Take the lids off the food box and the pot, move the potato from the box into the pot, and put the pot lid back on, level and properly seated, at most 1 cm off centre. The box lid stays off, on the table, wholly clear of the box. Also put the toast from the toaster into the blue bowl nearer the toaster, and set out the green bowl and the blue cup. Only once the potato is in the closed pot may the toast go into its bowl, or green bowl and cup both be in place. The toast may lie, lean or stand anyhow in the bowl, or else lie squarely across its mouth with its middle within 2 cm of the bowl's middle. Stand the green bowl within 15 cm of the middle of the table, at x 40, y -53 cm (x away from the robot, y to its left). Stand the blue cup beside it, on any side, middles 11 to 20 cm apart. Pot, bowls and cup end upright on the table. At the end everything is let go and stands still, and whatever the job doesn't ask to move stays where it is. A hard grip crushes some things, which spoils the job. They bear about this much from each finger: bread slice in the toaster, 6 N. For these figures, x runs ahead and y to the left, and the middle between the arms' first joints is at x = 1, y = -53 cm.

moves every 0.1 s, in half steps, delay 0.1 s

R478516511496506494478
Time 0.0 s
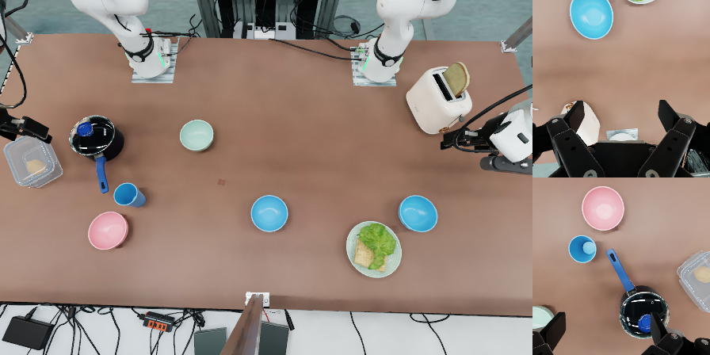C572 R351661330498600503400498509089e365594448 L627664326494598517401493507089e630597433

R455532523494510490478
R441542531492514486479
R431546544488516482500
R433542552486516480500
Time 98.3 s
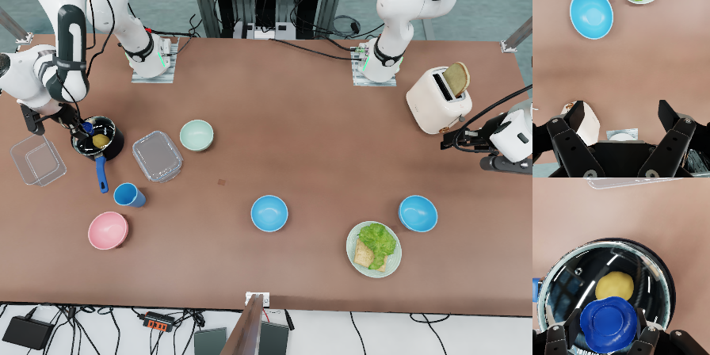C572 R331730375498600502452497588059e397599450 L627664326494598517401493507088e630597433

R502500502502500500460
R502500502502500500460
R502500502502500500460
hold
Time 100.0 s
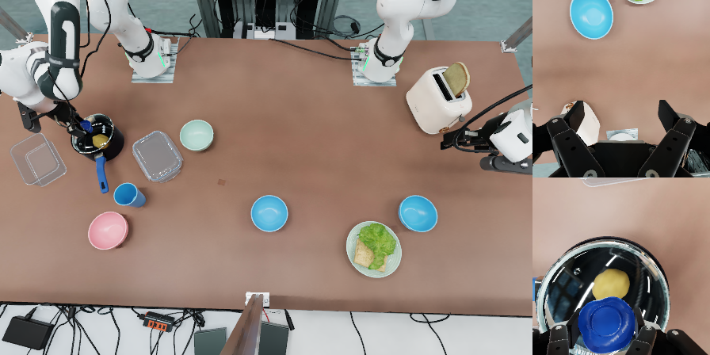C572 R330729376502600503454498589057e396598450 L627664326494598517401493507088e630597433

R482496498496496498490
R480498498
R484500498498496502490
R488502496498496504490
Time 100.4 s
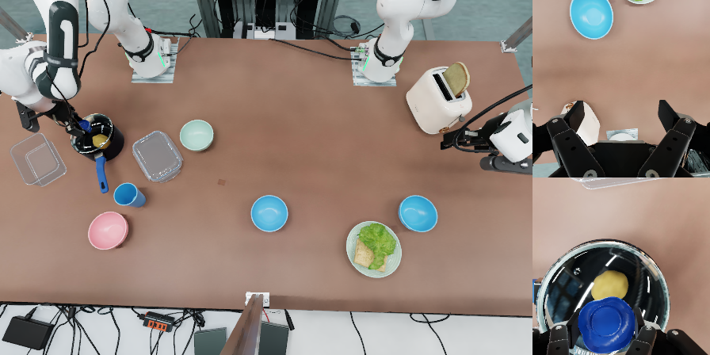C572 R329729377502600502454499589057e396598450 L627664326494598517401493507088e630597433

R490504496500494506490
R492506496500494510490
R492506496502494512490
R490506496502496514490
R486504498502498516490
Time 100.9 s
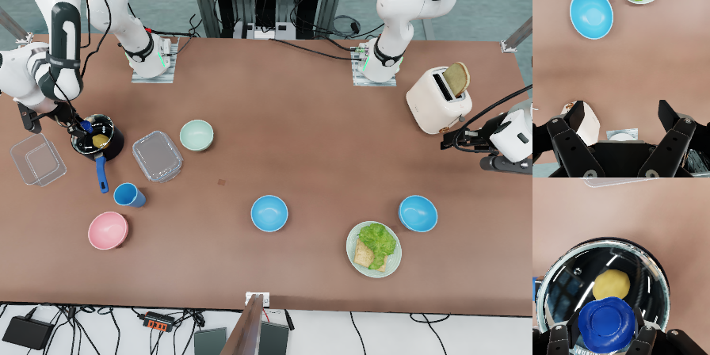C572 R330729376501600503452498588057e396599450 L627664326494598517401493507088e630597433

R482504500502498518490
R478502503502498518490
R476500505502498516490
R474500507502498514490
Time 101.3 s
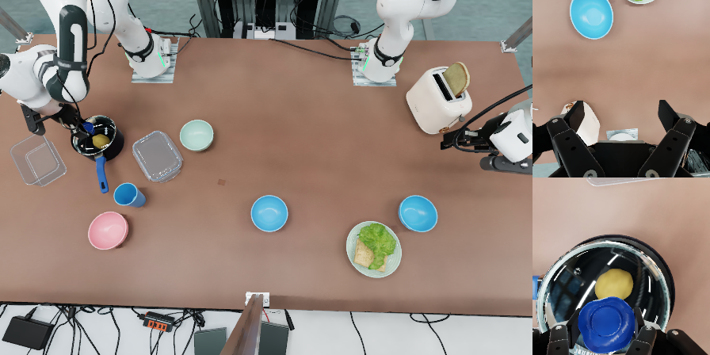C572 R331730375498600504452496588057e398599450 L627664326494598517401493507088e630597433

R474498507502500512490
R474500507502500510490
R478500507500500508490
R486500504500498506490
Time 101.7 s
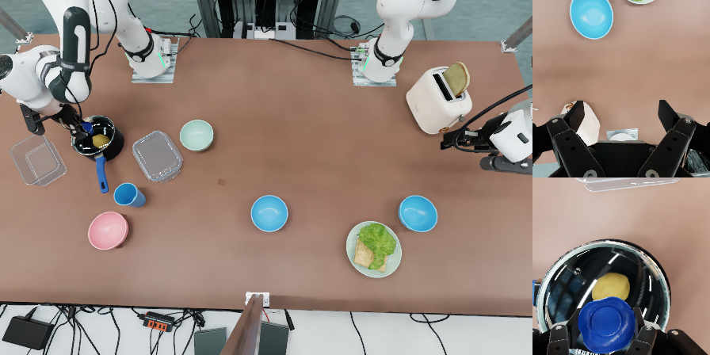C572 R330730375495600504452494588057e399600449 L627664326494598517401493507088e630597433

R494500502
hold
hold
hold
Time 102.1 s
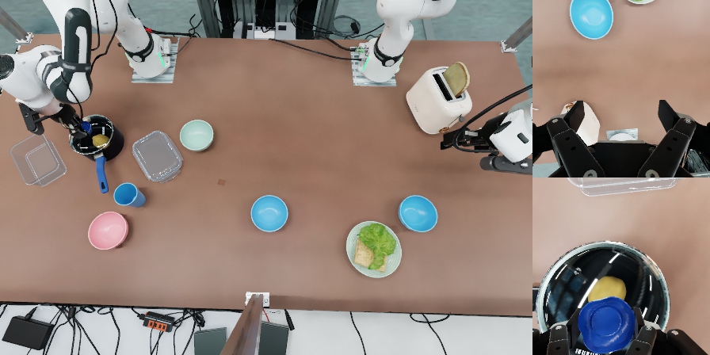C572 R328730376493600504452493587057e400600449 L627664326494598517401493507088e630597433

R500500500500500500523
R500500500500500500523
R500500500500500500523
R502500500500500500515
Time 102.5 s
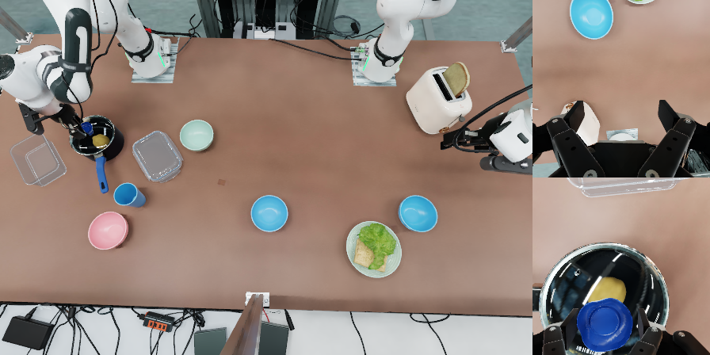C572 R328730376492600504452492587072e400600449 L627664326494598517401493507088e630597433

R504502502
R506502502
R506502502
R506502502
R506502502
R506502502
R506502502
R506502502
R504472502
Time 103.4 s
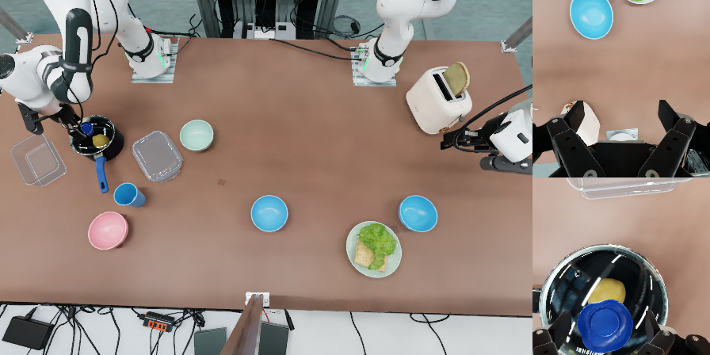C572 R328730376491600504452492587080e401601449 L627664326494598517401493507088e630597433

R504442500
R500412498
R496394494
R494416492
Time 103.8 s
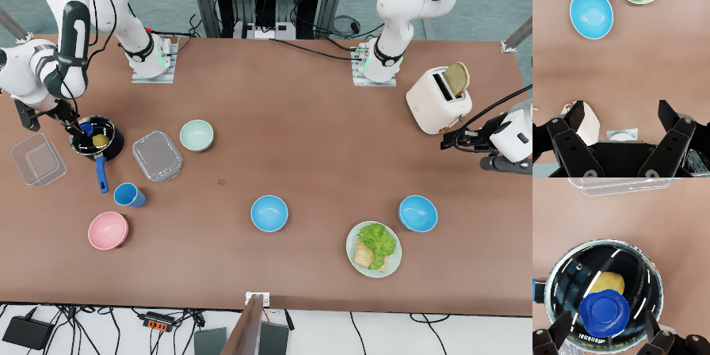C572 R329724377494600505453493588080e402601452 L627664326494598517401493507088e630597433

R494444494
R494472498
R496488500
R496492498
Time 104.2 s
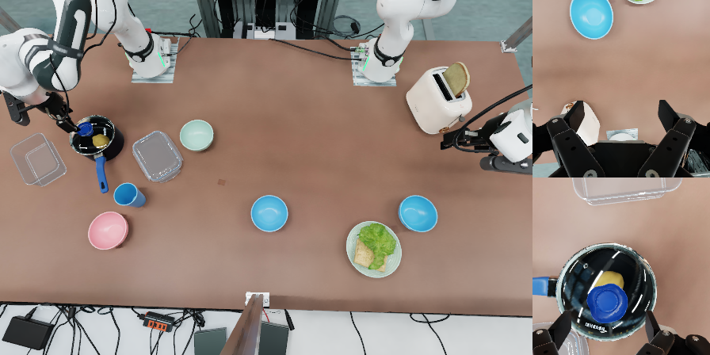C572 R329716376493600504453493588080e407602456 L627664326494598517401493507088e630597433

R496492498
R496492498
R496492498
R496494498
R498496498
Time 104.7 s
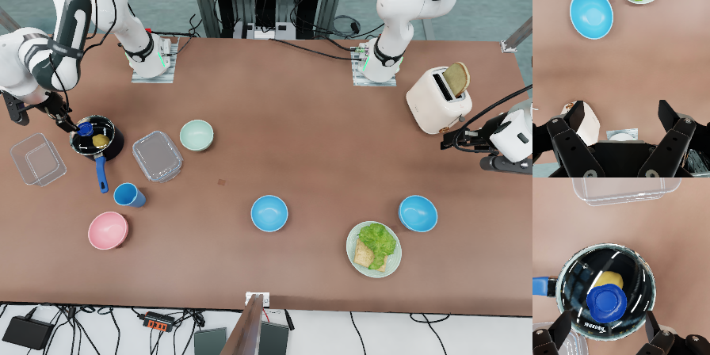C572 R328715376492600504453492588080e407602456 L627664326494598517401493507088e630597433

hold
hold
hold
hold
R510502486500500498460 L515510524498498500460
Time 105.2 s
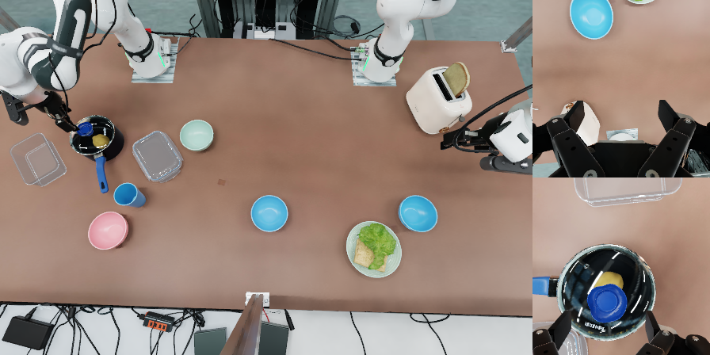C572 R328715376492600504452492587080e408603456 L627664326494598517401493507088e630597433

R519506472498500498460 L529518549498496498460
R527508461498500496460 L540526567496494498460
R535512453496500496476 L550530587494492498477
R541516447496502494493 L552530597492492498494
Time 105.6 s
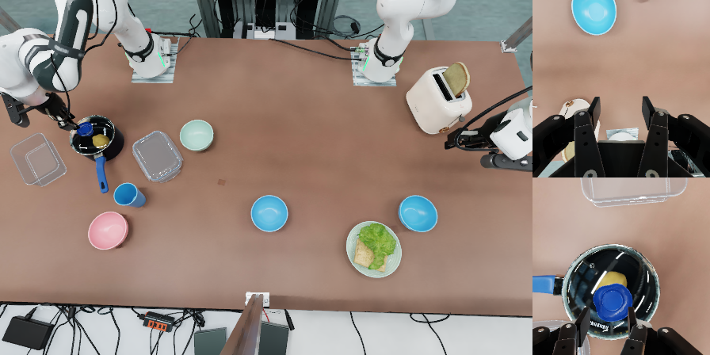C572 R330715374492600504450492586041e408603456 L630667329494598517400493505051e630596437

R541516445494504492500 L550528599492494498500
R543518441494504490500 L548528601492494498500
R545520437492504488500 L548532601492494496500
R547520437492506486500 L546532595492494496500
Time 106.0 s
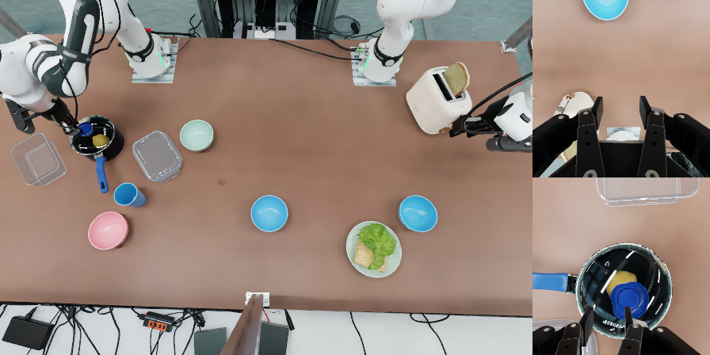C572 R334715369490599505449491585037e409604454 L637670341494599515400494500048e630592449

R548520433490506486500 L548534595492496496500
R550520431490506484500 L550534597492496494500
R550520433488504484500 L552532593492496494500
R552520433488504484500 L552532593492496494500
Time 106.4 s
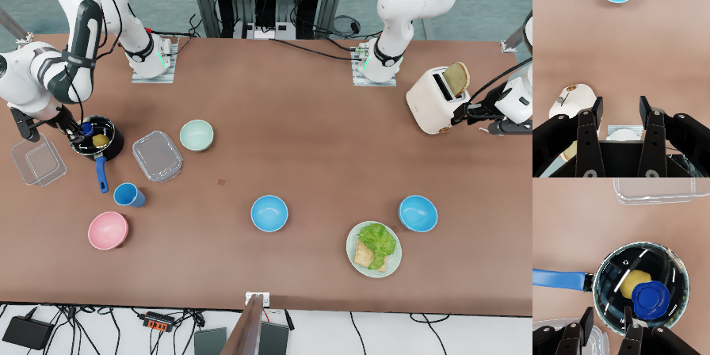C572 R338716362491599504448492585037e407603451 L643675353494599514400494496048e630590461

R554520431488504484500 L552532595492496494500
R554518433488506484500 L550532591492496494500
R556516431490506484500 L550532593490496494500
R556514431488506484500 L552532593490496494500
